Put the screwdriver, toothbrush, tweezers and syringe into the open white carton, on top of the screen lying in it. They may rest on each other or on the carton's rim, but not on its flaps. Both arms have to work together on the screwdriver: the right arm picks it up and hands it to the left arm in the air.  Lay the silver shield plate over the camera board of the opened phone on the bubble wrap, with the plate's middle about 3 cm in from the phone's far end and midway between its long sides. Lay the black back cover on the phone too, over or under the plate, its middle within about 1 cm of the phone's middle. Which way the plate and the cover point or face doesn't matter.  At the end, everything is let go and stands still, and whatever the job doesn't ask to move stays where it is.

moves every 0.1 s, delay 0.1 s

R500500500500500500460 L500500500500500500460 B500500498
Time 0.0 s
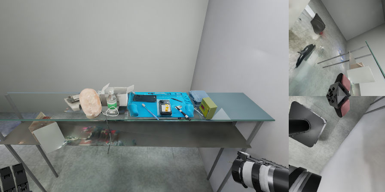C532 R622665321501582557581532451117e597656256 L381664308502534594594532487122e368656206 E500532

R500500500500500500460 L500500500500500500460
R500500500500500500460 L500500500500500500460
R500500500500500500460 L500500500500500500460
hold
hold
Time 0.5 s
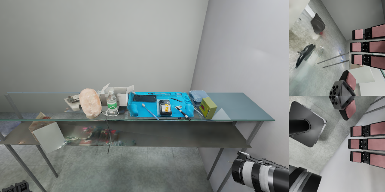C532 R622665321501582557581532451038e597656256 L381664308502534594594532487042e368656206 E500532

hold
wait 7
R500500501e500500500
R500501503499497501500e502500500
R499502505498494501500e504500500
R500503507498493501500e505500501
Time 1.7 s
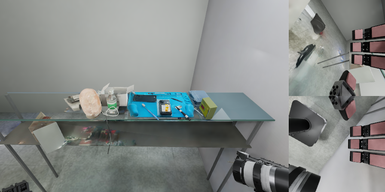C532 R622666322499583556582532454037e598656256 L381664308502534594594532487042e368656206 E500532

R500504509497491502500e506500501
R499504511497489503500e507500501
R499503514497487503500e509500501
R499502515497485502500e510501501
R498501517499483503500e512501501
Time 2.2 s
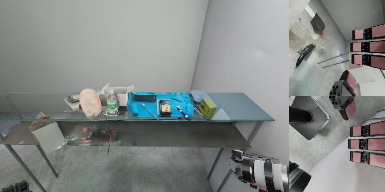C532 R621668328483586549589534471037e601656257 L381664308502534594594532487042e368656206 E500532

R497499519500482503500e513501500
R497497520500482502500e513500502
R497494521502481502500e514500502
R496490522504481503500e515500501
R496486522505481502500e515499501
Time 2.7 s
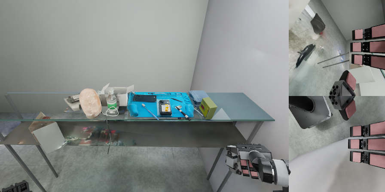C532 R619666339463584540592538505037e608657257 L381664308502534594594532487042e368656206 E500532

R496482523507481501500e515499501
R496478522509481501500e516499500
R496474520510482501500e516499500
R497470519511484501500e515499500
R497466517513485500500e515498500
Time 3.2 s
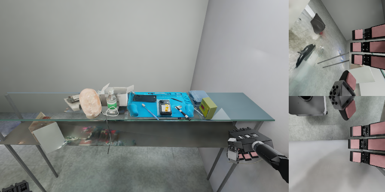C532 R616654351448578536583535543037e617656257 L381664308502534594594532487042e368656206 E500532

R497464515514486500500e515498499
R498463512513487500500e515498500
R500462510513488500500e514498501
R501461508514490500500e513498499
R501463505513492500500e512498499
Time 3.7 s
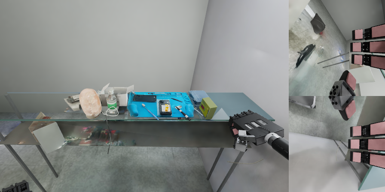C532 R615634358439568541568519570037e624655257 L381664308502534594594532487042e368656206 E500532

R501465502512493499500e511498500
R501468501511494499500e509498500
R502473500509495500500e508498500
R502478499507497500500e506499500
R502485499505498500500e504499500
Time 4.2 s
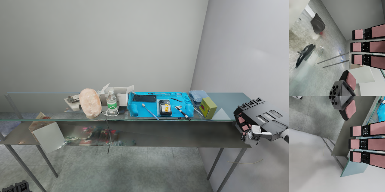C532 R615617359435560546560503580037e629654257 L381664308502534594594532487042e368656206 E500532

R501492500503499500500e502500499
R500497500e501500500
hold
hold
hold
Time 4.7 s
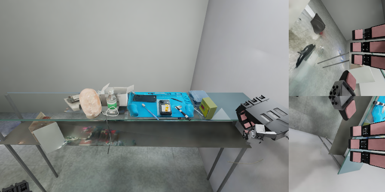C532 R616613359434558548559500581037e630654257 L381664308502534594594532487042e368656208 E500532

hold
L506493509502502500500e501502505
L521473533508508499500e505507519
L539446558516514498500e509512537
L554419571522519498500e512514553
L564398570525522500500e514511563
L566385558526522502500e515507567
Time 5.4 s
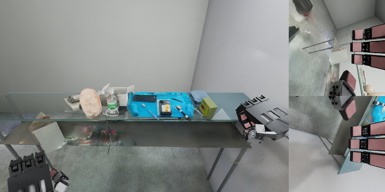C532 R616613359434558548559500581037e630654257 L402637333527508596589535472042e372660224 E500532

L564383540526521504500e515502566
L556394521523518505500e513497559
L543418508517514505500e510495546
L525451501510508503500e506496528
L508482500504502501500e503498511
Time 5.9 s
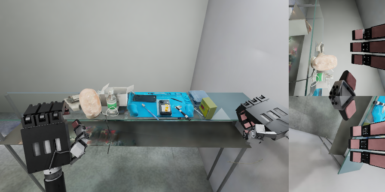C532 R616613359434558548559500581037e630654257 L431585348557477579575554462042e379660252 E500532

L501496500
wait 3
B504504500
B507507500
B510511500
B513514500
B514515500
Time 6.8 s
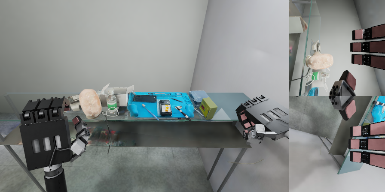C532 R619613367434558547558500581037e635653265 L436582355558475578574556463042e384659261 E500532

B515516500
B515516500
B515516500
B515516500
B515517500
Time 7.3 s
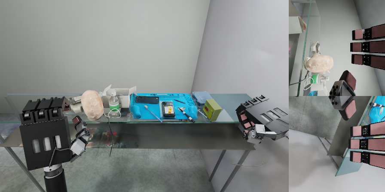C531 R615613366434558547558500581037e630654264 L431582353558475578574556463042e379659260 E500532

B515517500
B515517500
B515517500
B515516500
B515516500
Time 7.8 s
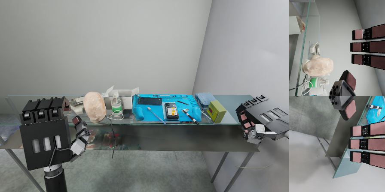C532 R619614363434558547558500582037e634655261 L435583350557475578574556463042e384661256 E500532

B515516500
B515516500
B515516500
B515516500
B515516500
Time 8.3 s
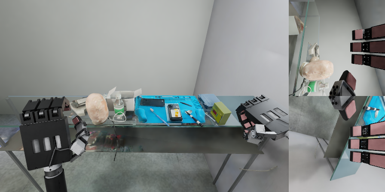C532 R613614366434558548559500581037e628655264 L430583355558475577574556462042e377661262 E500532

B515517500
B515517500
B515517500
B515517500
B515516500
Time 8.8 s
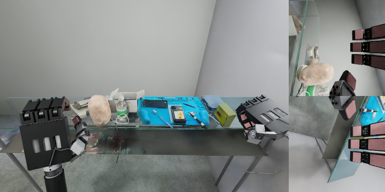C532 R616610363434558547558500582037e632650262 L433579350557475578574556463042e381656256 E500532

B515516500
B515516500
B515516500
B515516500
B515516500
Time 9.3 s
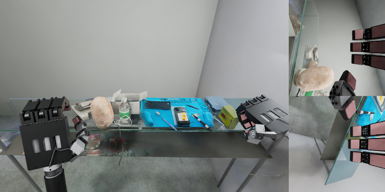C532 R612612364434558547558500581037e627653262 L429582352558475578574556463042e377659258 E500532

B515516500
B515516500
B515517500
B515517500
B515517500
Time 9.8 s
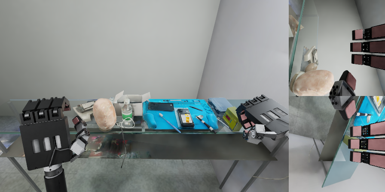C532 R610612362434558547558500582037e625653260 L427582350557475578574556463042e375659256 E500532

B515517500
B515516500
B515516500
B515516500
B515516500
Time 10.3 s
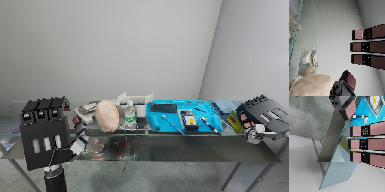C532 R615610365434558547558500582037e631651263 L432579352557475578574556463042e380657258 E500532

B515516500
B515516500
B515516500
B515517500
B515517500
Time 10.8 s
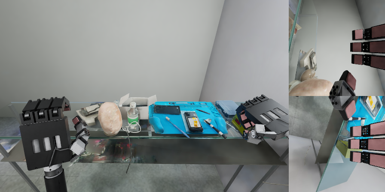C532 R616612363434558547558500581037e631653261 L433581351558475578574556463042e381659257 E500532

B515517500
B515517500
B515516500
B515516500
B515516500
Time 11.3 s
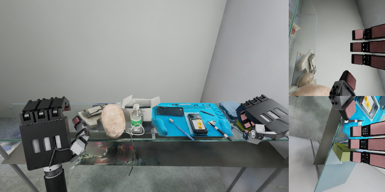C531 R616611362434558548559500581037e630651260 L432580351558475577574556462042e379657258 E500532

B515516500
B515516500
B515516500
B515516500
B515517500
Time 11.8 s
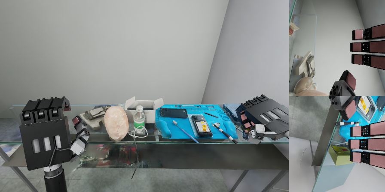C533 R614612364433558547557500582037e630653262 L431581350557475578575556464042e380659256 E500532

B515517500
B515517500
B515517500
B515516500
B515516500
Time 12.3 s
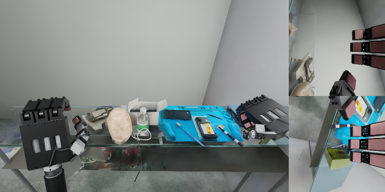C532 R614613362434558547558500581037e629654260 L431582351558475578574556463042e378660257 E500532

B515516500
B515516500
B515516500
B515516500
B515516500
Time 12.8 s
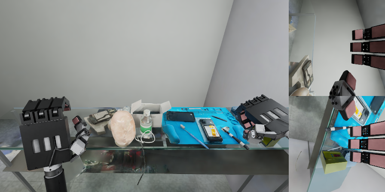C532 R615613362434558548559500581037e629653260 L432582351558475577574556462042e379659258 E500532

B515516500
B515517500
B515517500
B515517500
B515517500
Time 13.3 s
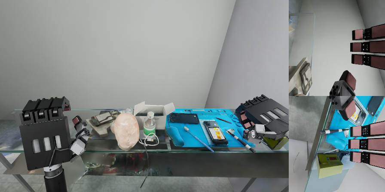C532 R614613363434558548559500581037e628654261 L430582352558475577574556462042e377659259 E500532

B515516500
B515516500
B515516500
B515516500
B515516500
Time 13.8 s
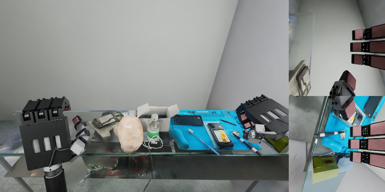C532 R615613363434558547558500581037e630654261 L432582351558475578574556462042e379659258 E500532

B515516500
B515517500
B515517500
B515517500
B515517500
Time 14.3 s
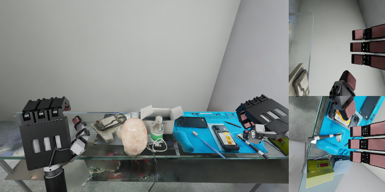C531 R618614365434558547558500581037e633655263 L435583353558475578574556463042e382661259 E500532

B515516500
B515516500
B512512500
B508509500
B505506500
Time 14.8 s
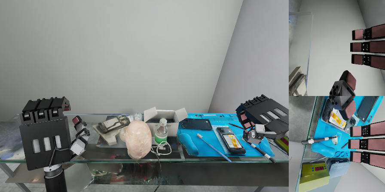C532 R615615362434558547558500581037e630656260 L431585350558475578574556463042e379662257 E500532

hold
hold
hold
hold
E319547
E319547
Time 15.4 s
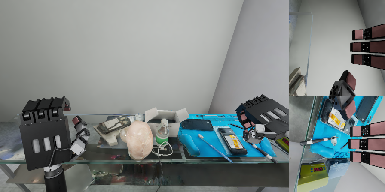C532 R616610366434558547558500581037e631650264 L433579355558475578574556463042e380656261 E496533

E362519
E432502
E483501
hold
hold
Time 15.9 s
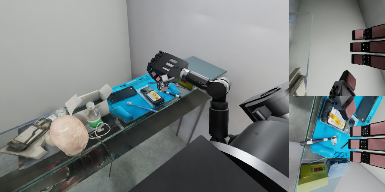C541 R520612405419558500499500600037e592653331 L379581288501475597582556513042e391659182 E464541

R500499502500501501500e498501496
R501498506501504504500e489505485
R503499511503509507500e478509468
R509502514502515508500e468509453
R518509514501519507500e461506443
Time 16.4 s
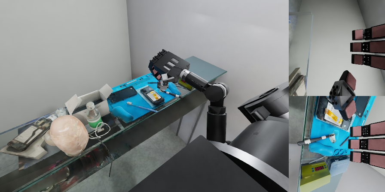C541 R522611409416552511510497599037e585655321 L379581288501475597582556513042e391659182 E464541

R530517512500523505500e459500433
R540528507497525503500e459493430
R547535500495526500500e461486431
R548538491494524497500e466480437
R544536485494520494500e471478447
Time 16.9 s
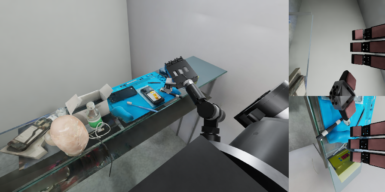C541 R543623414427550547554499584037e565653289 L379581288501475597582556513042e391659182 E464541

R535530484494515495500e478480461
R520518489496509497500e487487478
R507507496498503499500e495495493
hold
hold
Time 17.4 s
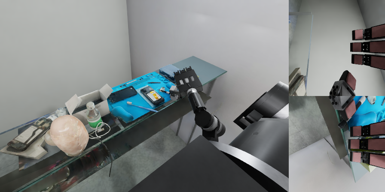C541 R556633409441558556569500573037e556646274 L379581288501475597582556513042e391659182 E464541

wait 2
R500503500
R500506500
R500507500
R501506500
R501505500
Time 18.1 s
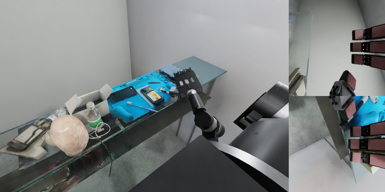C542 R556635409441558556569500573037e558646273 L379581288501475597582556513042e391659182 E464541

R500504501e512506501
R500503500e511506502
R502502500
R500503500
R500504500
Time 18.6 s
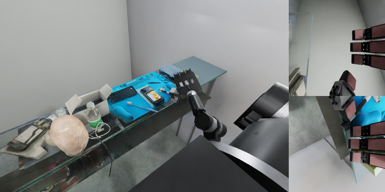C542 R556637409441558556569500573037e562648273 L379581288501475597582556513042e391659182 E464541

R500504500
R500503500
R500503500e508504502
R500503500e509504502
R500502500
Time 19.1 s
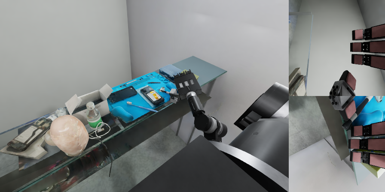C542 R556639409440558556569500573037e564649273 L379581288501475597582556513042e391659182 E464541

R500503500
R500503500
R500503500
R499503500
R499503500
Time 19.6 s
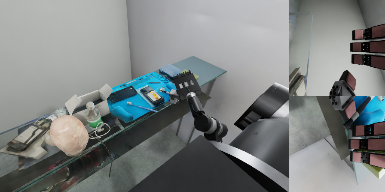C542 R556640409441558556569500573037e566649272 L379581288501475597582556513042e391659182 E464541

R500503499e507503501
R500503499e508503501
hold
hold
hold
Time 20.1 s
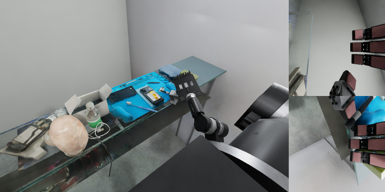C542 R556641409441558556569500573037e568650272 L379581288501475597582556513042e391659182 E464541

hold
R500500500500500500478
R500500500500500500478
hold
hold
hold
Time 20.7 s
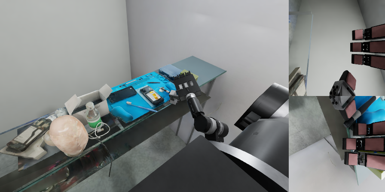C542 R556641409441558556569500573015e568650272 L379581288501475597582556513042e391659182 E464541

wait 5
R501500499
R503500498
R503500498
R503500498
R503500498
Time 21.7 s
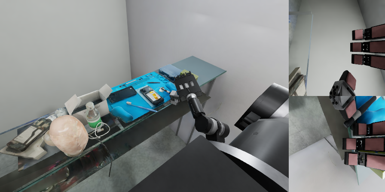C542 R557641408441558556569500573015e569650272 L379581288501475597582556513042e391659182 E464541

R503500498
R502500498
R502500498
R502499498
R502499499
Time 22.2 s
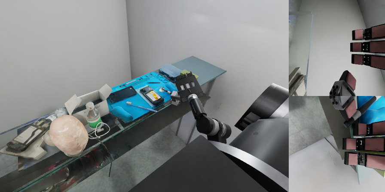C542 R558641407441558556569500573015e570650271 L379581288501475597582556513042e391659182 E464541

R502500499
R502500498
R502500498
R502499499
R502499499
